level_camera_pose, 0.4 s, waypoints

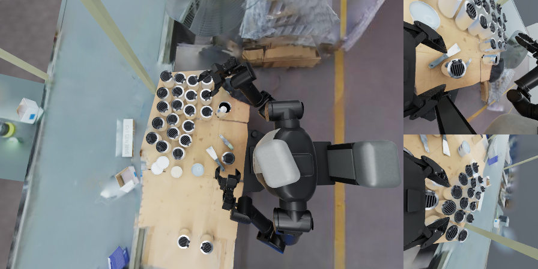R -9 1135 415, -73 60 -33, -41 0 91, 92. L 162 1217 -51, 12 70 70, 99 0 -17, 92. Camera 1425, 0 99 12, 100 0 0
R498784354427560467459500591092 L541804237512570570599500483092

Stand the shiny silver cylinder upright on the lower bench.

L543820253512570570599500483092
